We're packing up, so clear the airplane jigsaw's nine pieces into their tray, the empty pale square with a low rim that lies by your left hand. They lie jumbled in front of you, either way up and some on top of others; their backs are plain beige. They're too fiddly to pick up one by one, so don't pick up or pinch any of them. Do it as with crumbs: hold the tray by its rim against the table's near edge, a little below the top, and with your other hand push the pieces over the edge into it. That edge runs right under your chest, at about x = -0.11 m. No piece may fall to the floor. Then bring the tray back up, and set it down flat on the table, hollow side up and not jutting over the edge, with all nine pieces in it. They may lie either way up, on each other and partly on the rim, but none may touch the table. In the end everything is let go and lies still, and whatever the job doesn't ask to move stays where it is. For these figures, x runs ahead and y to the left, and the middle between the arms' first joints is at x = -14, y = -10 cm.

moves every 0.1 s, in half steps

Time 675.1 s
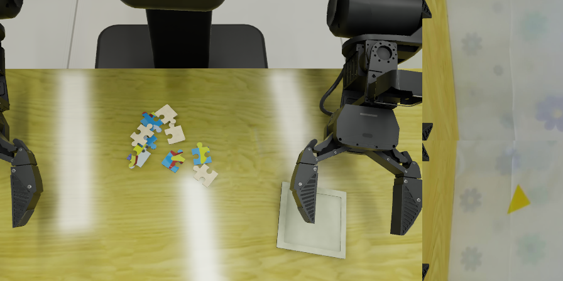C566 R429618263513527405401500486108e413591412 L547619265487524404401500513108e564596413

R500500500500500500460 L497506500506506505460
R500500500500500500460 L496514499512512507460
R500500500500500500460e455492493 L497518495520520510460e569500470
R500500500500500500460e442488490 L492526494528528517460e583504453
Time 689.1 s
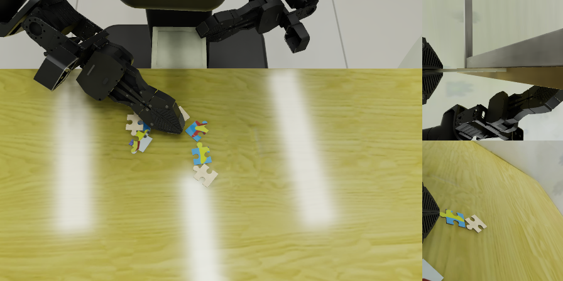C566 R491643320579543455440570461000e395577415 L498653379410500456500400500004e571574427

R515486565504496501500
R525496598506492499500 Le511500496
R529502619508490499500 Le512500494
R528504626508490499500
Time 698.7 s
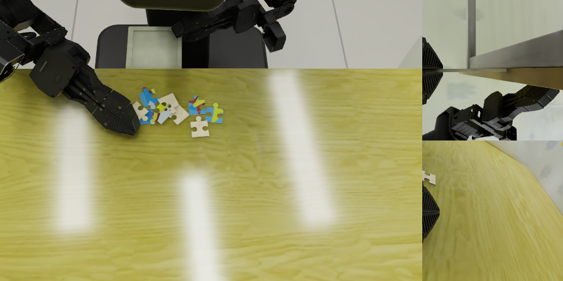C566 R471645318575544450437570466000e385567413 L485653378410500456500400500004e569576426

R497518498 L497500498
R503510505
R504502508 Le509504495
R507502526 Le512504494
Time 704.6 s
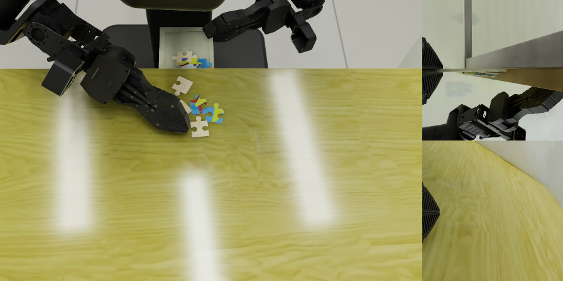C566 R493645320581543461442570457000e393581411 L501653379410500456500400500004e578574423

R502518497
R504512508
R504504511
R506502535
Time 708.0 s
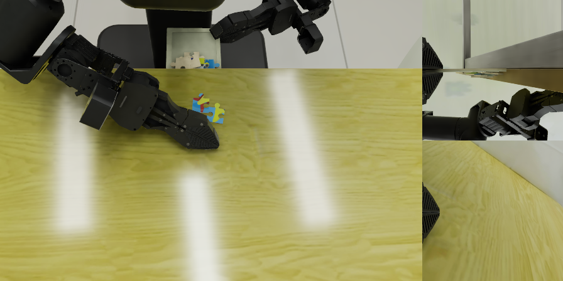C566 R506646315586542472449569448000e400596399 L505654379410500456500400500004e580574423

R499504553504492501500
R497504579506484502500
R492504595506480502500
R489504598504486501500
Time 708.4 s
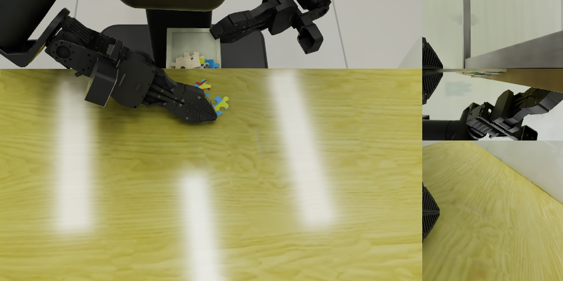C566 R505646330588543481454570445000e393589402 L505654379410500456500400500004e580574423

R487504594506494499500
R491504587507496501500
R492504575507498501500
R492504565506500502500
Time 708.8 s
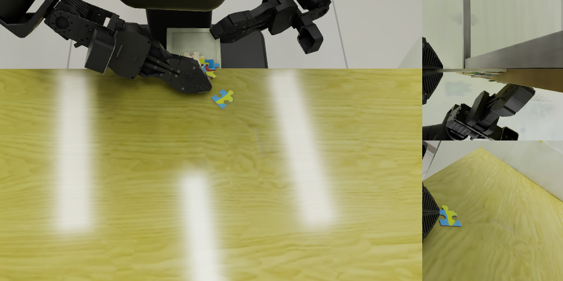C566 R503646344588544484455571446000e388579408 L505654379410500456500400500004e580574423

R492504562
R492504559
R494504559
R498492539
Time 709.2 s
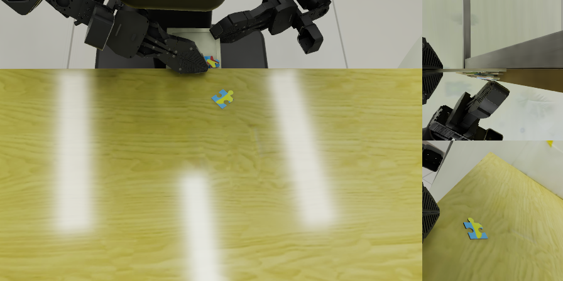C566 R501646355588545484454571447000e386572412 L505654379410500456500400500004e580574423

R498480519
R500482503
R500496500
hold
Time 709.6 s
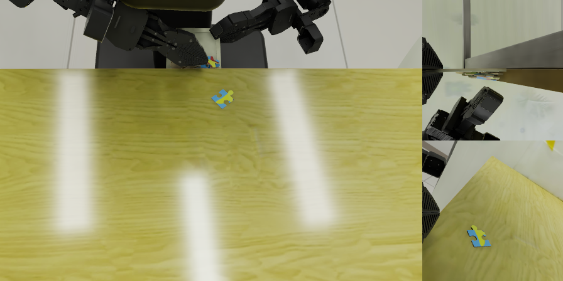C566 R501644356588545485454572447000e385571412 L505654379410500456500400500004e580574423

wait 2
R516498477501496498500 L499500504
R532498456498492499500 L501502508
R554488415492488497500 L517502508
R569486399494484498500 L529500505
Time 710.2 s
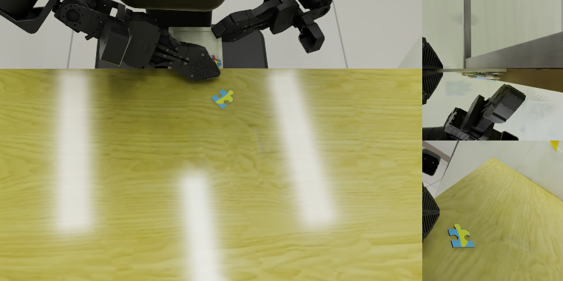C566 R508645347589545493459572445000e390583405 L507654379410499456501400500004e580574423

R569484389490486497500 L538502504
R563482400491488495500 L538502504
R541500435494492498500 L523502500
R524510460496496499500 L510500497
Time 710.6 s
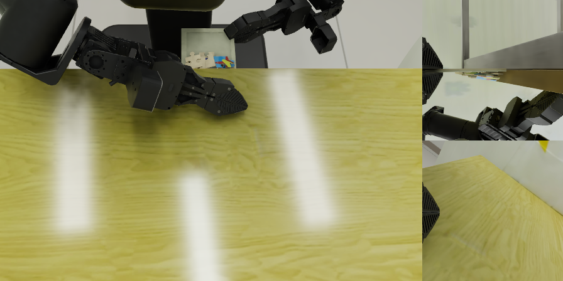C566 R518644331590544497464570439000e401601391 L512654379410500456500400500004e583573421

R509520492
R503518500
R500512510
R496506515
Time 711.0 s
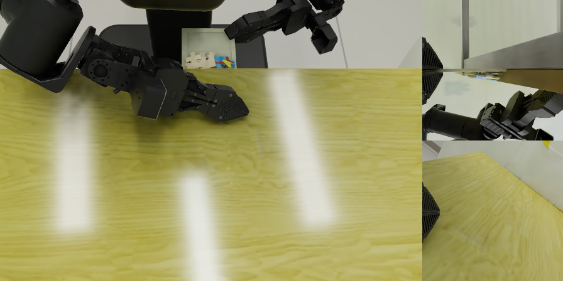C566 R519646331590544497464570438000e401602390 L513654379410500456500400500004e583573421

R491504531
R487504546503500500500
R483504563504500501500
R480504571506498502500
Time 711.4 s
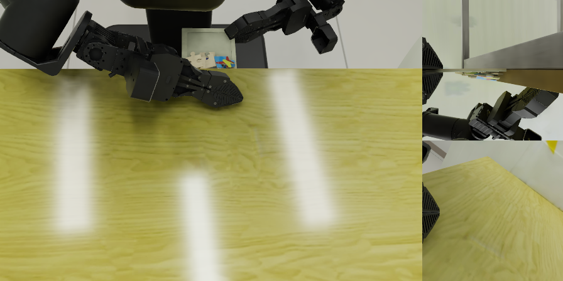C566 R516646339590543498464571439000e397596396 L513654379410500456500400500004e583573421

R481504569506498502500
R482504559
R483504558504496501500
R484504559504492501500
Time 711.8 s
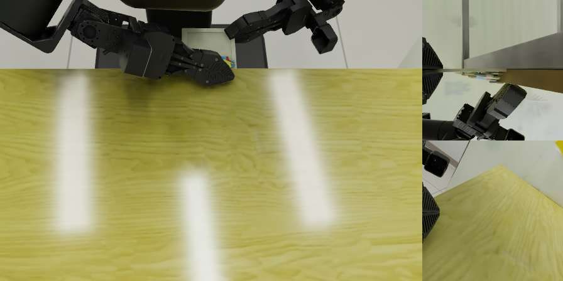C566 R513646350590544500465572440000e391589400 L513654379410500456500400500004e583573421

R485504555502490501500
R485504552502488501500
R490492533502492501500
R497480513
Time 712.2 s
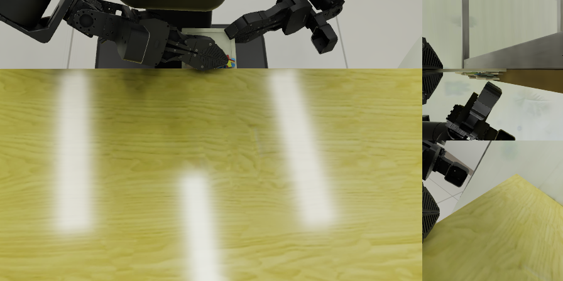C566 R511645358589544506468572439000e387586401 L513654379410500456500400500004e583573421

R502482501
R500494500
hold
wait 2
R493500477499508502500 L499500507
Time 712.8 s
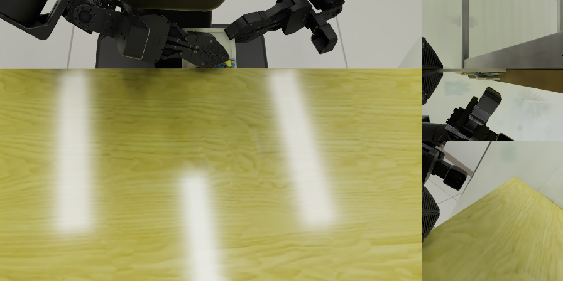C566 R510644357589545505467572439000e387585401 L513654379410500456500400500004e583573422

R486498453497516500500 L499500514
R478496422497528498500 L499492514
R471498401497534500500 L499482512
R465500389497536500500 L499472504
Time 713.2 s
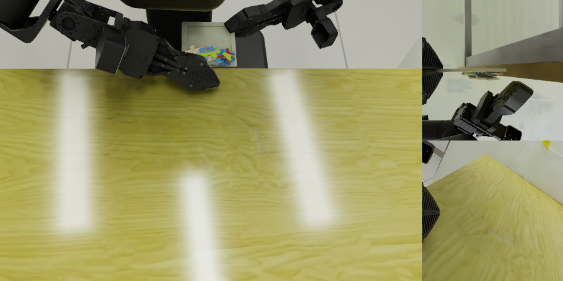C566 R506643341589544486456571445000e389584404 L512651381410499456501400500004e583570423

R466494384496536499500 L501468498
R463490385494532501500 L503474490498490499497
R463484385494528501500 L506484482498482499497
R463476382493522499500 L507494475500476500497
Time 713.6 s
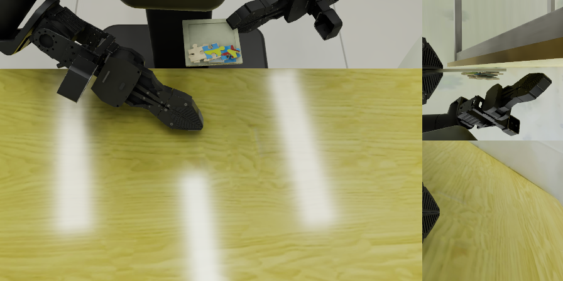C566 R498641318584543467445570454000e395588405 L513647379414500448500400500004e582566425

R463468382493516499500 L510498467500470500497
R464466388492512501500 L513500464500466500497
R467464393492512501500 L514502465501464498497
R474474419494508501500 L516502464501462498497
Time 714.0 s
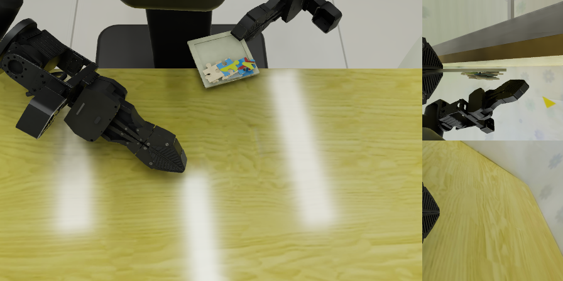C566 R492635297580542458441568456000e398596398 L516646371430500428501400500004e573566429

R482482442496506499500 L514504465501462498497
R491492470 L513504464498464499497
R497496490 L513502464500464500497
L512502466500466500497
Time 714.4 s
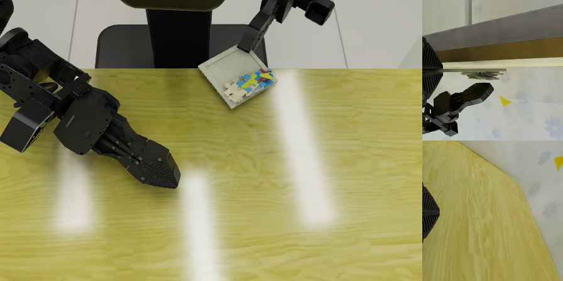C566 R490633292580542456441567456000e399598395 L520647363452500413500400500004e562566433

L509502469500468500497e477510500
L505504474500476500497e497516495
L495506483500486500497
L497512490500490500497
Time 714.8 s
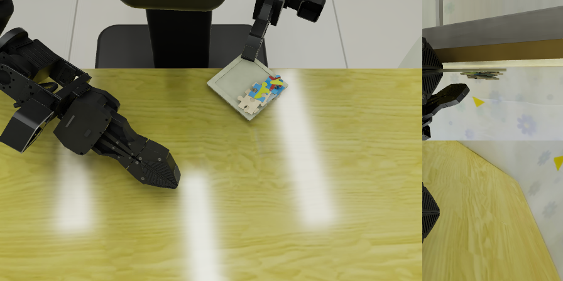C566 R490633292580542456441568456000e399598395 L521647359466500406500400500004e559568433

L498516496
L500510497e520516490
L498504499e522510492
L492502501
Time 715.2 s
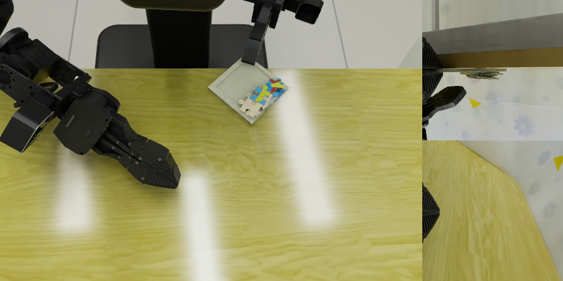C566 R490633292580541456441568456000e399598395 L521649358468500405500400500004e560570432

L494502501
hold
hold
L500502500500500500526
L500502500500500500526
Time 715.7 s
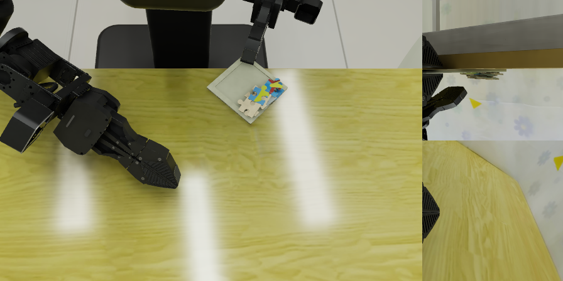C566 R490633292580541456441568456000e399598395 L521649358467500405500400500014e560571432

L500500500500500500521
L500500500500500500509
hold
hold
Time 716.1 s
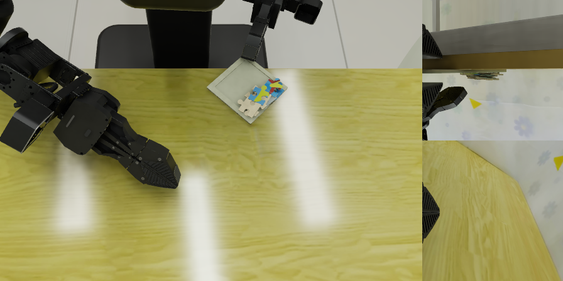C566 R490633292580541456441568456000e399598395 L521649358467500405500400500028e560570432

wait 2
L486500512504502498500
L473500525507504498500
L464496530511510496500
L463494527515514494500e533474503
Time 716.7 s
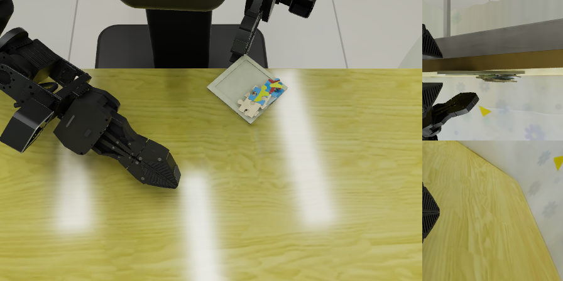C566 R490633292580541456441568456000e399598395 L516649362463507407497400494029e561567432

L469482507524520489500e571446500
L470472489534528486500
L471462475537530486500
L470462467538532484500
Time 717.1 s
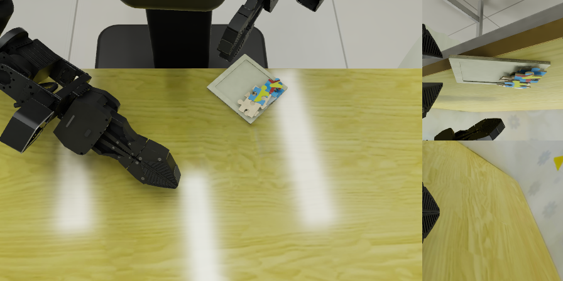C566 R490633292580542456441568456000e399598395 L509647361448536423481407470029e577554431

L466470456530528488500
L464478449523522490500
L467486454519516492500
L472488458514514495500
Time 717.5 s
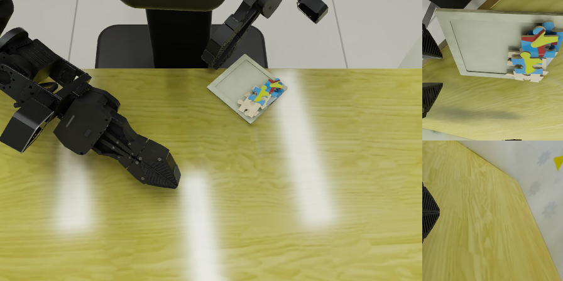C566 R490633292580542456441568456000e399598395 L502645353440554440468416456029e588550425

L487492467504506498500
L497492485e496502502
hold
hold
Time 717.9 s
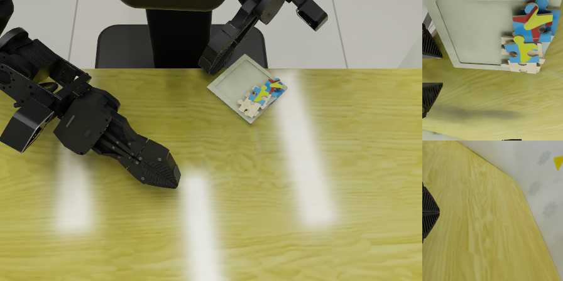C566 R490633292580542456441568456000e399598395 L501644350440555442467417456029e589551425

hold
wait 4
R500500500500500500540 L503506502
R500500500500500500540 L506514502
R500500500500500500540 L511514499
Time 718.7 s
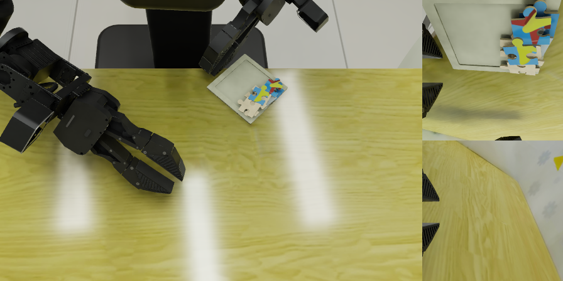C566 R490633292580542456441568456032e399598395 L502645350439554442468416456029e589551425

R500500500500500500540 L512506491
R500500500500500500540 L516506490
R500500500500500500540 L516506490
R500500500500500500540 L521506483
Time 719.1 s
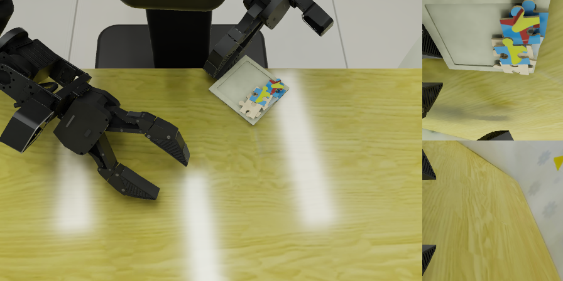C566 R490633292580542456441568456082e399598395 L504645348439553441468416457029e591551423

R500500500500500500532 L526506480
R500500500500500500520 L528506477
R500500500500500500509 L529506479
L529506479
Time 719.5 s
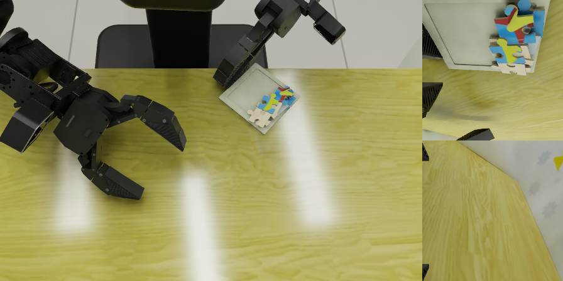C566 R490633292580542456441568456108e399598395 L509645343439553441468416457028e595552420

L530506478
L528506477
Re491498495 L527506478
Re491498495 L522506484
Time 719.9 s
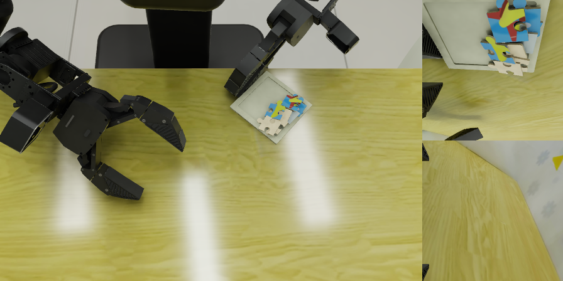C566 R490633292579541456440568457108e399598395 L513645339439553441468416457028e599551417

L520506488
L505494504
L492484517
L498474529
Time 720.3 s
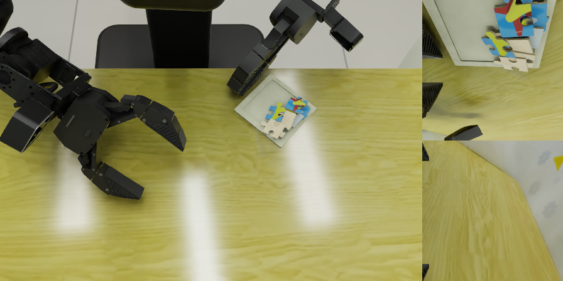C566 R490633292580542456441568456108e398598395 L514642340439554441467416457029e600548416

L510472536
L522474537
L524476537
L516486522e500464497
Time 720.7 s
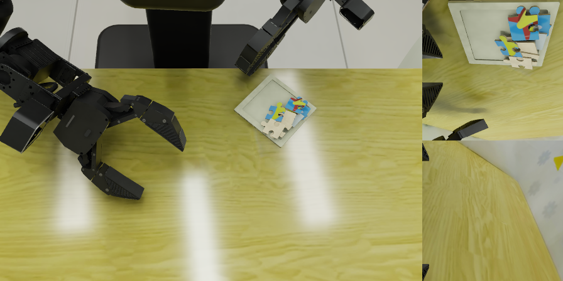C566 R490633292580542456441568456108e398598395 L517637346439554441468416456029e601539415

L505498509
hold
hold
hold
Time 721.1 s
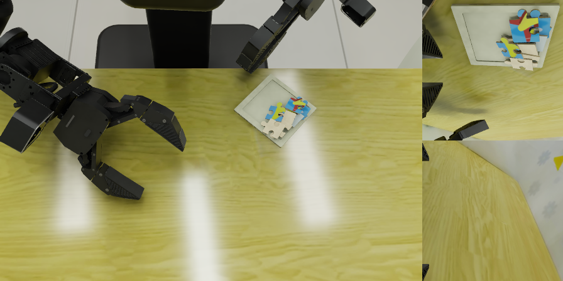C566 R490633292580542456441568456108e398598395 L518637347439554442467416456029e601537415

hold
hold
hold
hold
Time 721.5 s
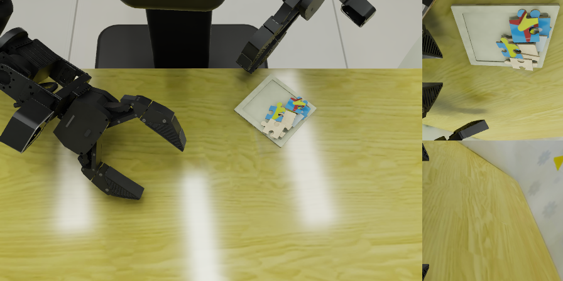C566 R490633292580542456441568456108e398598395 L518637347440554442467416456029e601537415

hold
hold
hold
hold
